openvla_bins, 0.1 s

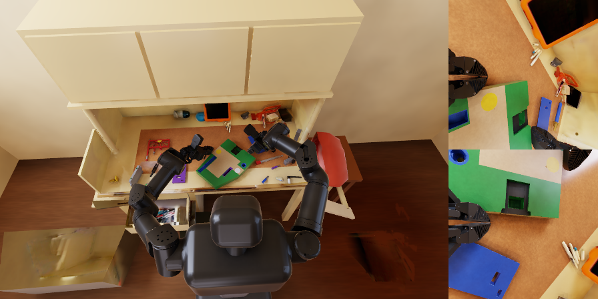R 155 9 1458, -32 28 90, 62 -66 43, 0. L -80 0 1468, 61 -15 78, 67 62 -41, 0. Camera 1249, -1 -55 -83

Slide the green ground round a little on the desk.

130 124 123 129 129 128 0 126 123 123 128 127 128 0
